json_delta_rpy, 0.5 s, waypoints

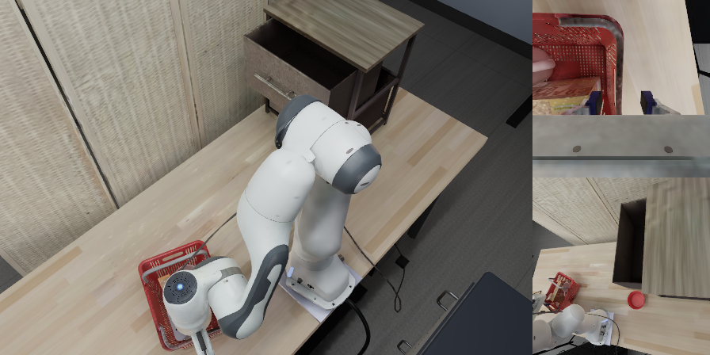R 31 392 163, -2 -1 -100, -94 34 2, 50. Camera -330 514 1315, 42 -41 -81, -70 -71 0

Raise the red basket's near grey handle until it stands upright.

{"arm": {"position": {"x": 0.6, "y": -2.2, "z": -11.6}, "rotation": {"roll": 0.4, "pitch": -1.4, "yaw": -0.8}}}
